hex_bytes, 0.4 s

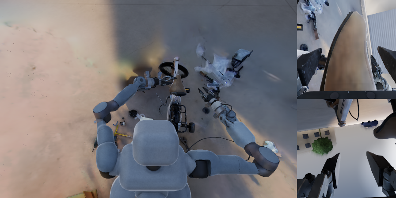R 421 1051 724, -44 10 89, -90 -9 -43, 41. L 215 1059 808, 92 27 28, 32 -94 -14, 83. Camera 1565, 1 86 51, 100 -1 0

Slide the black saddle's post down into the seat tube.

80080080080080080096880F7E759F7FD8037FD2D4
